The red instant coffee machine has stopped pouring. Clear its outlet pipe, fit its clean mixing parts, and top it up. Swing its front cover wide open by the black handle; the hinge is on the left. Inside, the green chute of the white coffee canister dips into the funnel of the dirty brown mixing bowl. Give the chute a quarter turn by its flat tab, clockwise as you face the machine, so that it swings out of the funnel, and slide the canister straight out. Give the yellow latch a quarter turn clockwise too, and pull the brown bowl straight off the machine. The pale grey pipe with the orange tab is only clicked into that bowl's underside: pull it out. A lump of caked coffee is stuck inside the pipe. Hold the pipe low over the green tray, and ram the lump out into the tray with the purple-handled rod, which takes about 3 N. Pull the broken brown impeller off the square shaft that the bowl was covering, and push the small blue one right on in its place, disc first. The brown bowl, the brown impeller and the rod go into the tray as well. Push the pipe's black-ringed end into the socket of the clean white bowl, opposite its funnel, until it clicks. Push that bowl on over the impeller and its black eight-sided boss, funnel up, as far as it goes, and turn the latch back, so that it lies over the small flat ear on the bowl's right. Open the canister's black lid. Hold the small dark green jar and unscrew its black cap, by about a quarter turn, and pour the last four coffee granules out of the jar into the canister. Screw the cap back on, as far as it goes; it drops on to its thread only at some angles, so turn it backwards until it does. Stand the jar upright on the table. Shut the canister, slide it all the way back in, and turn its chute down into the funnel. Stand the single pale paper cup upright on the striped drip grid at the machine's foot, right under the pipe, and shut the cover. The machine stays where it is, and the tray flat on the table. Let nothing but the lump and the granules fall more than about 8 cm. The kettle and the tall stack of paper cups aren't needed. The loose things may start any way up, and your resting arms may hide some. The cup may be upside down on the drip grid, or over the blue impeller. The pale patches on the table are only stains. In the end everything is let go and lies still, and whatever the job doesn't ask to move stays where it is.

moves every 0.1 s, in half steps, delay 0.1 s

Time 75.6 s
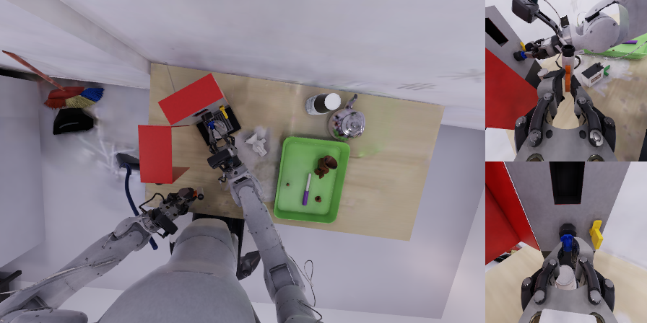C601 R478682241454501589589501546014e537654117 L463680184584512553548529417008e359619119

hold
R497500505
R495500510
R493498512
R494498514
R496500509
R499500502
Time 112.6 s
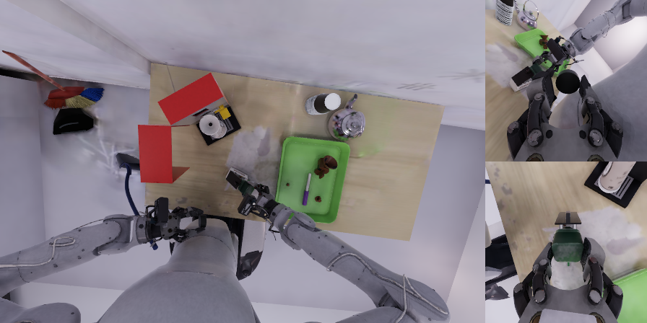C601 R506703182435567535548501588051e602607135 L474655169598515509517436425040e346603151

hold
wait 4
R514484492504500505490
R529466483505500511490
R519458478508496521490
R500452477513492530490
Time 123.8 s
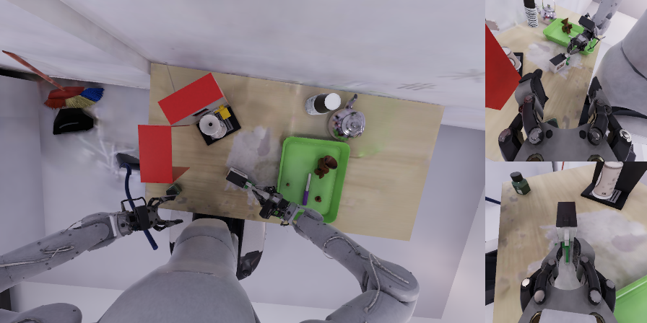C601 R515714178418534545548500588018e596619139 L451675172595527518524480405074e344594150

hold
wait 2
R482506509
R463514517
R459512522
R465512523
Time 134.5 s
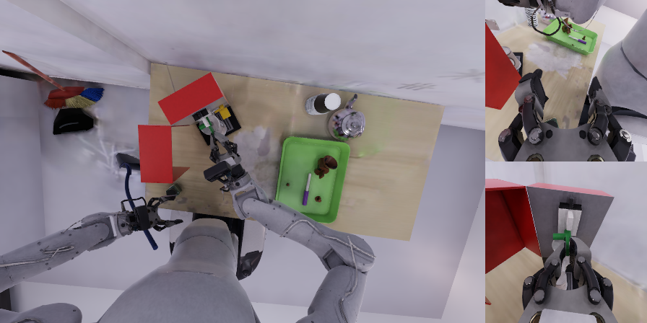C601 R480664237453501588587484546006e577638149 L451675172595527518524480405074e344594150

R496502501524498454495e501494512
R496502501524498452495e500498506
R500502500524500454495
R501502502526500453495
R498502501526500453495
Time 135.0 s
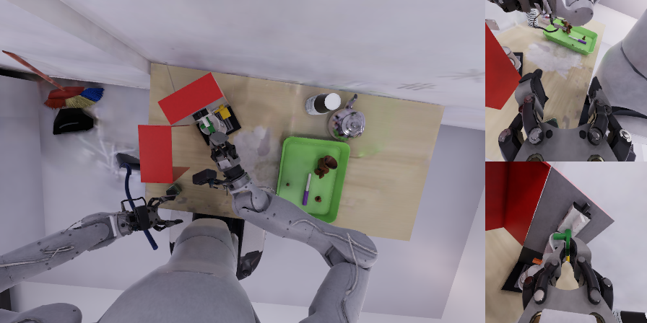C601 R479665237452501588570440538006e578636154 L451675172595527518524480405074e344594150

R499502502526500453495e496504499
R498502501526500453495e495508491
R501502502524502454495
R500502500524502454495
R501502502524500454495
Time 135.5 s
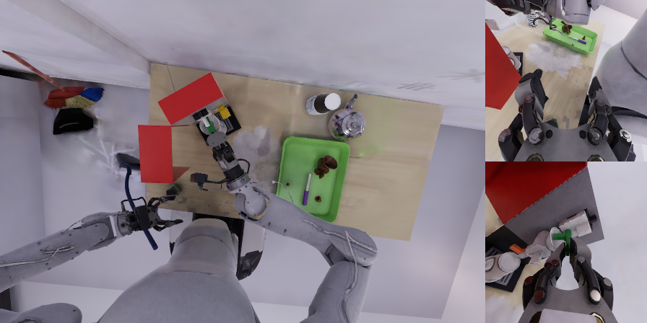C601 R479665237453501588536409520006e578635155 L451675172595527518524480405074e344594150

R501502502525500455495
R501502502525500455495
R501502502519500465495
R501500502514500475495
R501500502507500488514
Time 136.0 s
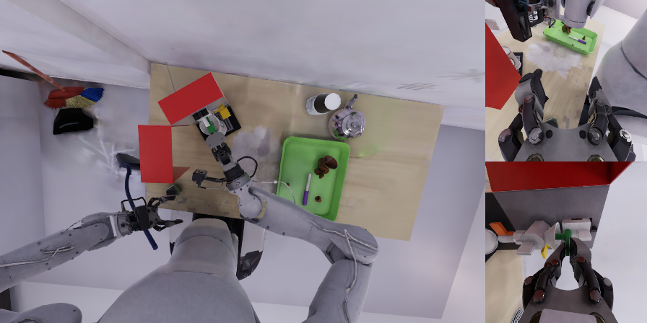C601 R479666237453501588501400501006e578634158 L451675172595527518524480405074e344594150

R501500502503500495510
R501500502501500498507
hold
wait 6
R510500478
R523500456
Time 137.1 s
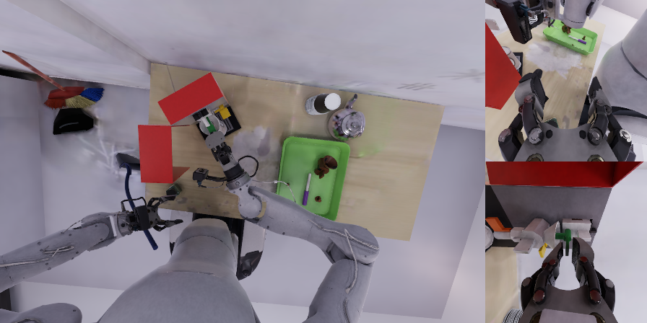C601 R480665237453500588496400499015e578634158 L451675172595527518524480405074e344594150

R525516449492500509540
R525528455485502515540
R515546473474502526540
R508558485466502535540
R509566493465504537533
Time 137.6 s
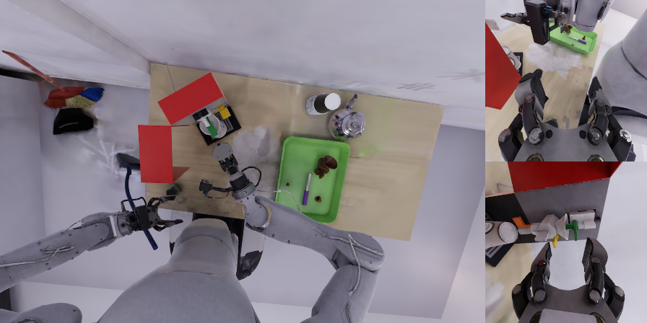C601 R484671228453505588511401511066e581633152 L451675172595527518524480405074e344594150

R505564495465504539518
R505566495465502539505
R505564495464502542500
R507564496463504540500e489520470
R505564495465504539500e487524462
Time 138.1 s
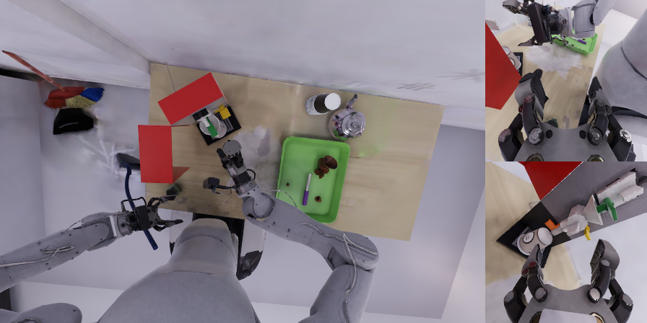C601 R485688226451516585544420541091e579636150 L451675172595527518524480405074e344594150

R509566493463506540500
R509568493463504540500
R507564496465504539500
R509566495465506539500
R507560494467506537500
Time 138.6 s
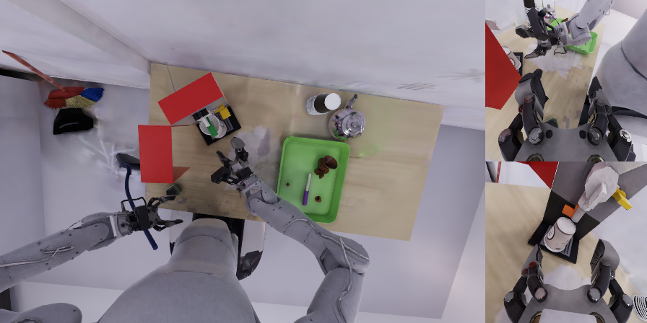C601 R486704225445524580568458560091e576640144 L451675172595527518524480405074e344594150

R507556496468504534500
R506542498478502525500
R506530500484504517500
R502516499492502509500
R500504500
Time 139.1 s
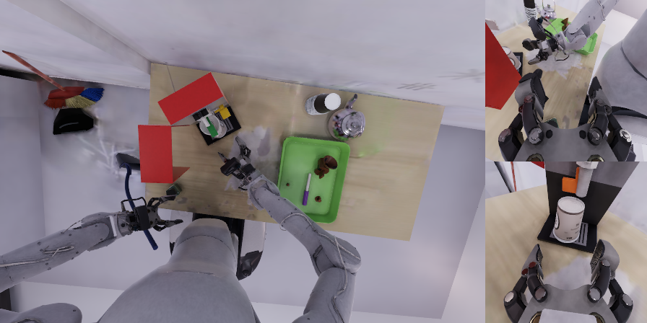C601 R487715224441528576576488564091e572643142 L451675172595527518524480405074e344594150

hold
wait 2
R481506522
R463514546
R453516561
R454514563
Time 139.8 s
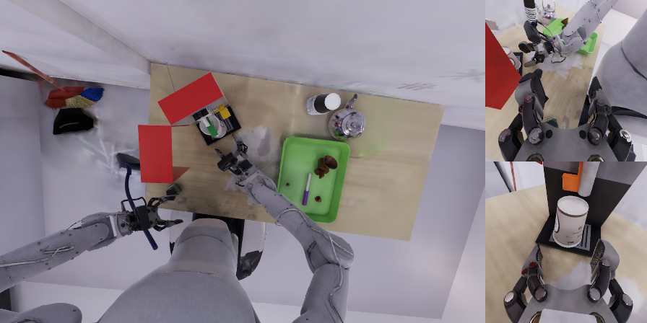C601 R483717229441528575576488564091e567646145 L451675172595527518524480405074e344594150

R462512550
R470508540
R486504523501502502494
R495500510501502502494
R501500502500500500487
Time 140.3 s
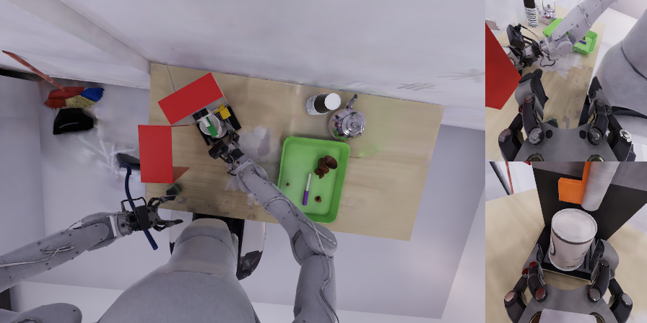C601 R476720238441527576576489564088e557648151 L451675172595527518524480405074e344594150

R501500502500500500487
R501500502500500500487
R501500502500500500487
R501500502500500500487
R501500502500500500487
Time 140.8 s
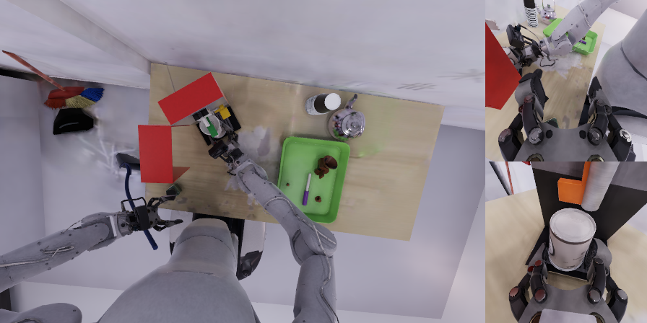C601 R476720238441527576576489564070e557648152 L451675172595527518524480405074e344594150

R502502501500502500487
R504502499499502498487
R502502499499500498494
R501502498498500501494
R509498489498500501494
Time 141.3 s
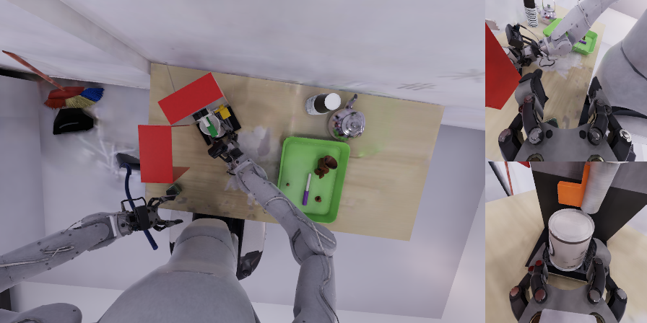C601 R476720239441527576577489563069e557648151 L451675172595527518524480405074e344594150

R517492480500500500504
R533486462
R541482447
R547478426496496499500
R546474414494492500500
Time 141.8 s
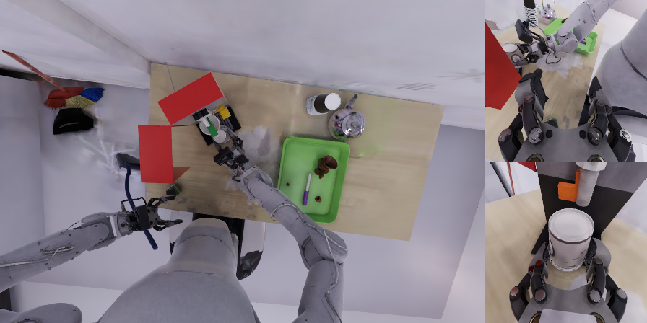C601 R482716231441527576577489563068e566645146 L451675172595527518524480405074e344594150

R540468399487482499500
R535468388481474499500
R531462383479470500500e583434455
R532462380479468498500e575430456
R532462385479470500500 L529510506
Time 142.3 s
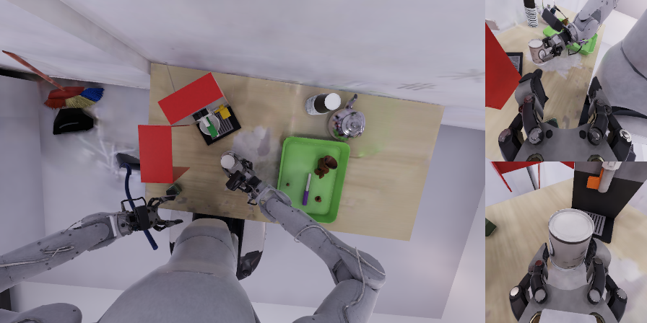C601 R489708205427537558562500578068e586633137 L451675172595527518524480405074e345596150

R531462391481472499500 L560518512
R525470405483476499500 L600524521
R521474421485480498500 L620530528
R515482444489486499500 L620526528
R512486461494490500500 L607524525
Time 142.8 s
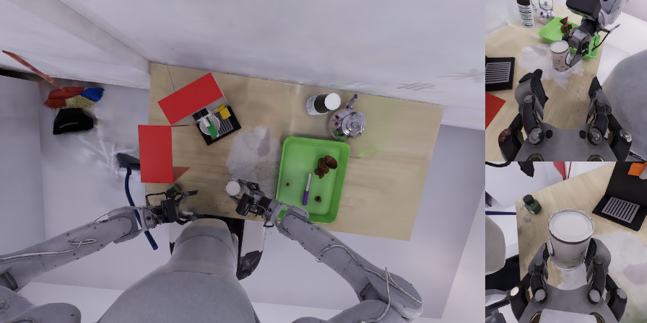C601 R495700180417544533543513589068e597618131 L474682176594528518524480405074e352614149

R505492482498494501500 L576520518
R502496493 L553514512
L525510507
L509502502
hold
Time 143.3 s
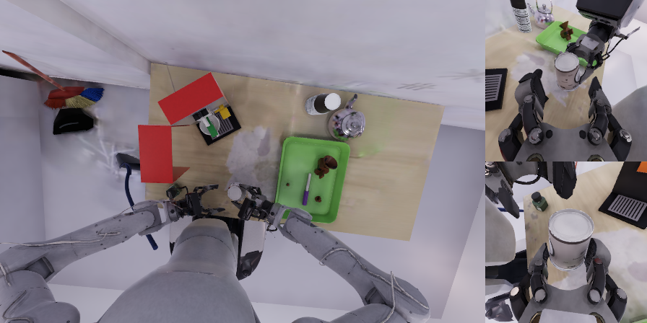C601 R496699178416545531541514590068e599616130 L486685178595527518524480405074e361627149

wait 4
L520510505503500497500
L544518508509498493500
L555518511508496491500
L555516509504498493500
L546512510
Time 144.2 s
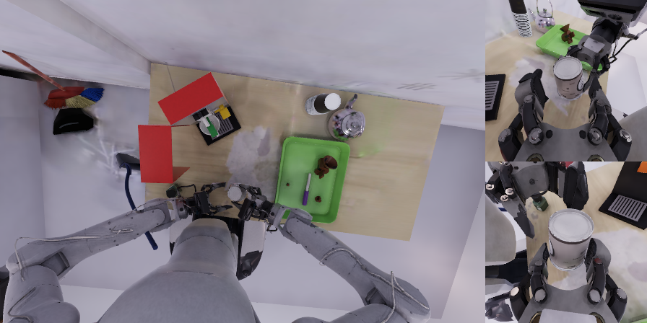C601 R496699178416544531540514590068e599616130 L494689180595523520524484404074e367633149

L540506509
L520502505500500500494
L507500502500500500494
L500500500500500500487
L500500500500500500487
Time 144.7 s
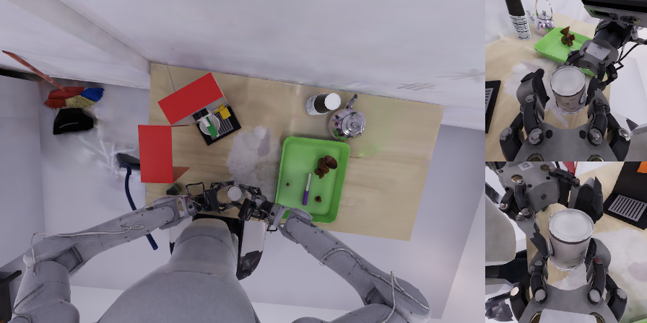C601 R496699178416544531540514590068e599616130 L500690181595522520524484404067e372637149

L500500500500500500487
L501500502500500500487
L501500502500500500494
L501500502500500500494
L501500502500500500494
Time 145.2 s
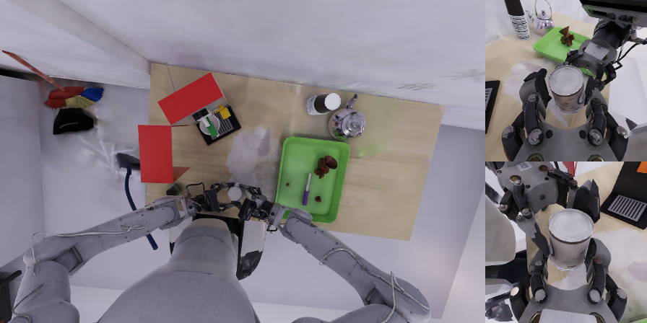C601 R496699178416545531541514590068e599616130 L500690180595522520524484404061e372637149

L499500502500500500504
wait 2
R500500500500500500522
R500500500500500500522
R501500502500500500516
hold
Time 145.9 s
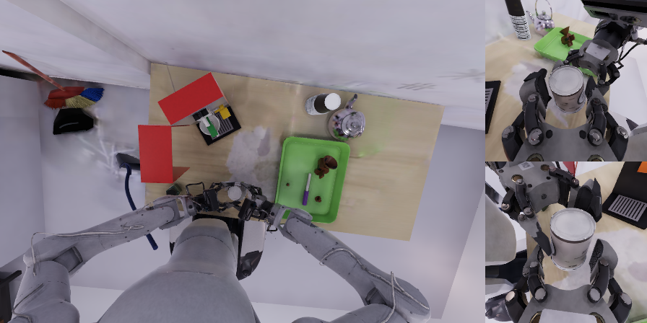C601 R496699178416544531540514590088e599615130 L500690181595522520524484404061e372637149

hold
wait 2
R525486493
R549474484
R576466474
R588460466
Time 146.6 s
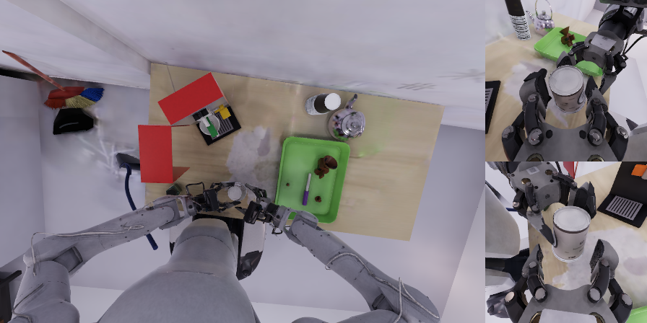C601 R502695176415543531540514591090e601610129 L500690181595522520524484404061e372637149

R575468472500502500500 L500500500486496496500
R554478478503502503500 L500500500473492491500
R529486483507502510500 L502500499451488483500
R518494489511504516500 L504498499435486477500
R510498491511506518500 L501500504424486474500
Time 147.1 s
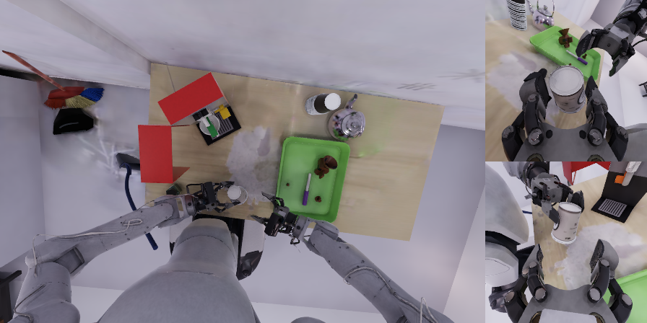C601 R515687171413534535541512590090e604598125 L500690181596518520527450417061e373638147

R504500493509504518500 L501500502417486472500
R504498493509504518500 L501500504415486472500
R504498493511504518500 L502500499415488472500
R504498491511504518500 L502500501415490472500e517510479
R504498493512504519500 L502502499415492472500e517510480
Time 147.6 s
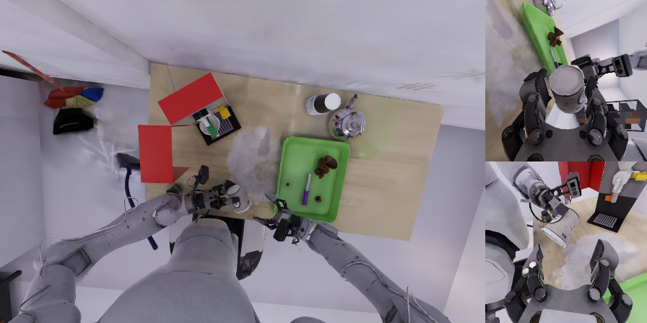C601 R516685170410517541543510590090e603603126 L500689181597510520515405474061e376640144

R504498493512504519500 L501500502413492473500
R504500493511504518500 L502500499413496473500
R502498493509504518500 L502500499415498472500
R502496493509504518500 L502500501415498472500
R496498495511504516500 L502500501419500473500e521510479
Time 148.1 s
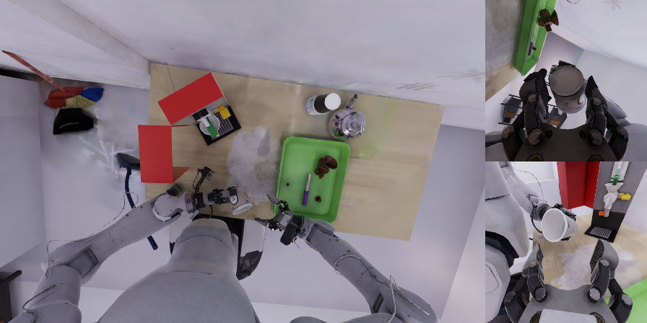C601 R518683170411497545544507589090e600611126 L499689181598501520490415551061e379642141

R493500498508502512500 L502498499426502475500e523510477
R483498505504502507500 L501498502441500482500
R476496509503502503500 L501498502456500485500
R470494513 L502498499472500489500
R471494515 L504500499481500493500
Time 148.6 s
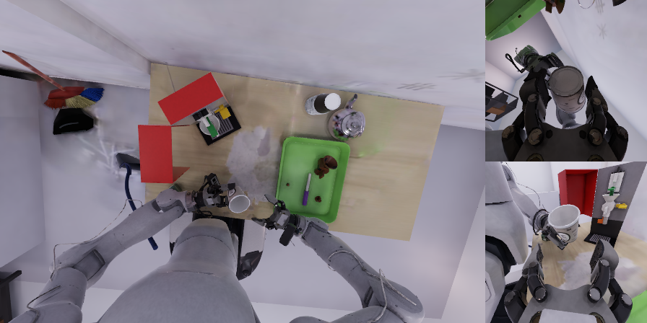C601 R515682170412488546545506589090e598617126 L499689181598495520479456587061e383643138

R482496511e493510491 L504500499491500496500
R493496506e495506491
hold
hold
hold
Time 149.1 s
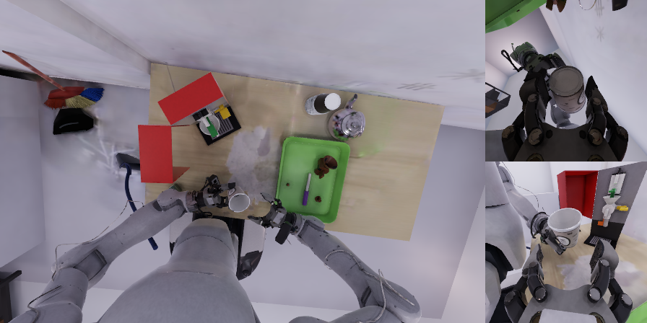C601 R512682172412487546546506589090e597619125 L500689181598494521478462590061e384644138

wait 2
R476500511501498504500
R450498523504498505500
R440492530505500505500
R444490529
R453490524
R462490521
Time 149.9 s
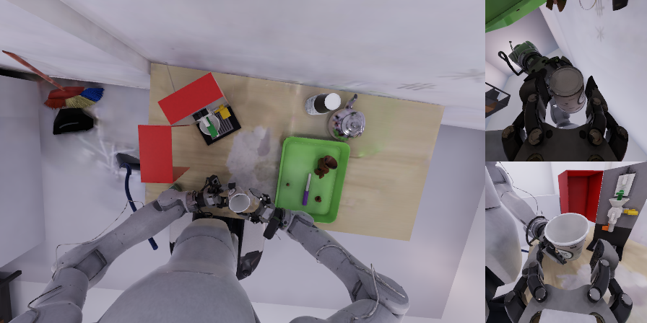C601 R501681176412485545545505589090e594624127 L500689181598494521478462590061e384644138

R481492514501500502494
R494494508501500502494
R499498504500500500487
R501500504500500500487
R501500504500500500487
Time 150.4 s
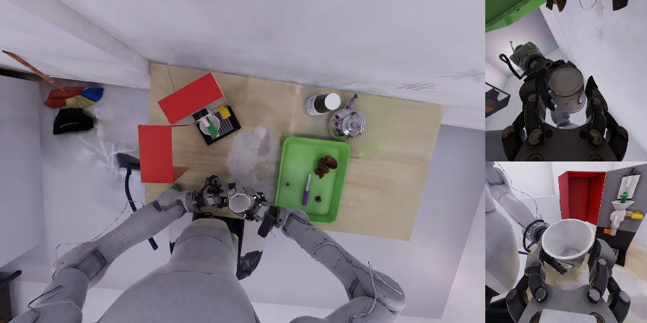C601 R497680178412484545545505589078e593625127 L500689181598494521478462590061e384644138

R501500504500502500487
R501500502500502500487
R501500502500500500487
R501500502501500502494
R501500502501500502494
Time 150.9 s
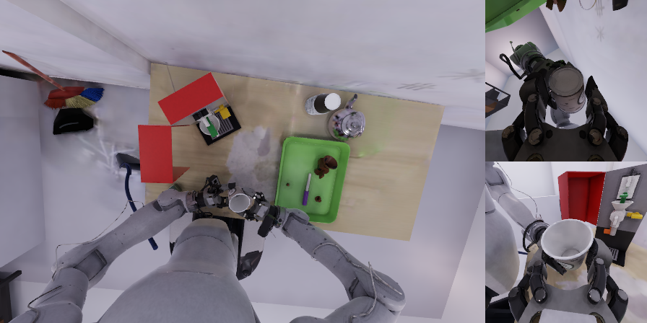C601 R497680178412484545545505589073e593625127 L500689181598494521478462590061e384644138

R501500504500500500494
R501500502500500500504
hold
hold
L500500500500500500514
L500500500500500500505
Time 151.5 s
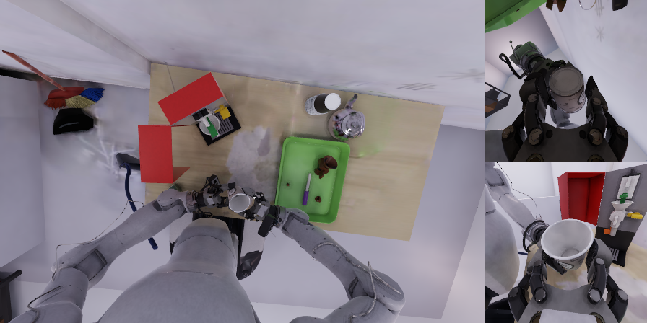C601 R497680179412484545545506589073e592626127 L500689181598494521478462590063e384644138

hold
hold
hold
hold
hold
L500500500500500500512
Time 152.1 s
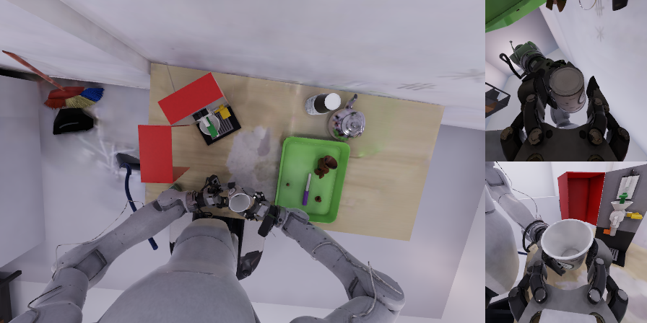C601 R497680179412484545545505589073e592626128 L500689181598494521478462590066e384644138

L500500500500500500512
L500500500500500500508
hold
hold
hold
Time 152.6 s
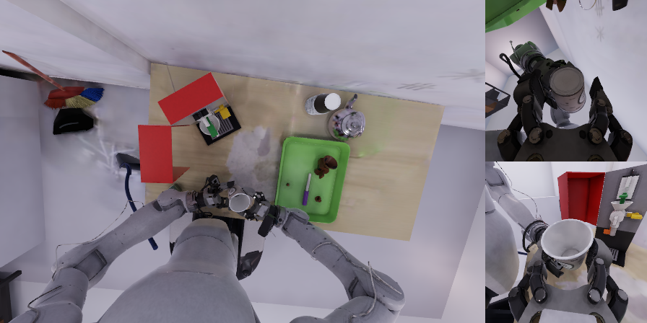C601 R497680179412484545545505589073e592626128 L500689181598494521478462590077e383643138

hold
L471502494
L442504487
R499514525496502495500 L421508487507500509494
R497528549493504491500 L421504487514498513494
R495544585492504488500 L435498492527496523487
R493556606489506484500 L450498493535494536487
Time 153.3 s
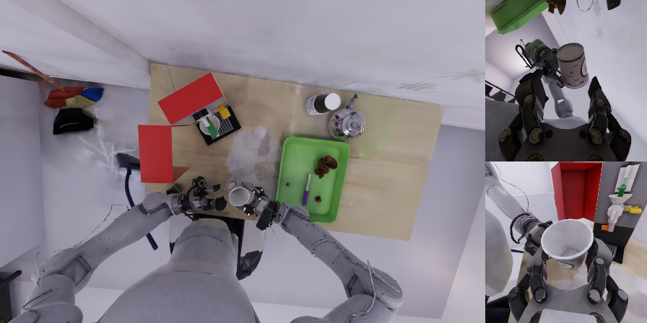C601 R497685185412490547546507589073e591627130 L485690179598499522480454587071e373637136

R494560623489506482500 L455488496540492537487e445450476
R493560621487506483500 L455488496542494536487e451450474
R494560623487506483500 L455492496542494538487
R493560621489506482500 L456490498542492538487
R493552608492506486500e448536544 L459488495540492537487
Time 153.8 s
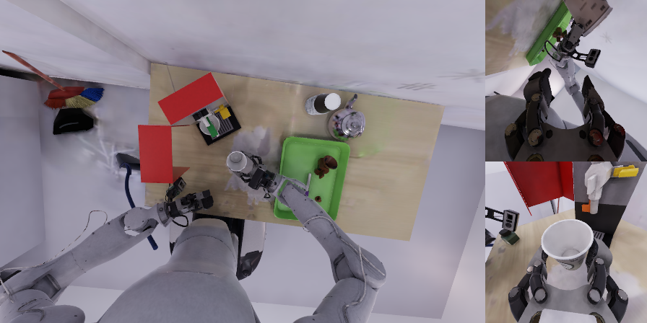C601 R495702213414510551551511585073e583635140 L474689178592522532498422562048e361625131

R492542594492506488500e449530540 L460488493537494533487
R494532566493504491500 L469490494528496525487
R495520547495502495500 L478494496520498519489
R499510525 L489496499511498509494
R499502511 L496498499
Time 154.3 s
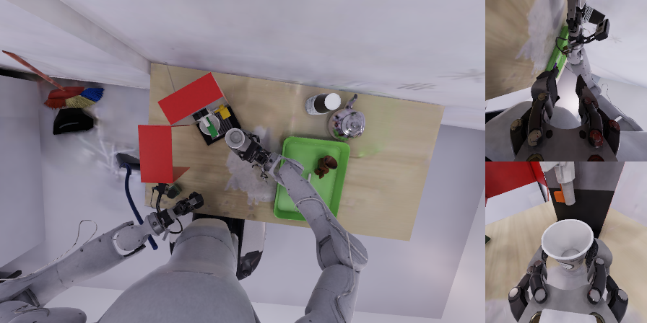C601 R494711230417520552555513583073e574641149 L466688178584534543516410540027e355617129

hold
hold
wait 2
R482504511
R462508519
R447506526
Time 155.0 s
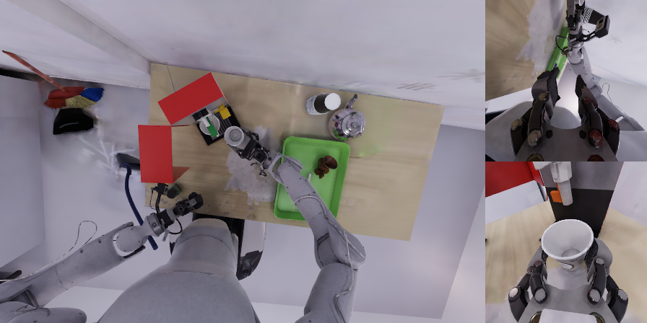C601 R492712232417521552555513582073e572641151 L466688178583534544516409539026e355617128

R444506529
R449506527
R455502525
R461500524
R461500524
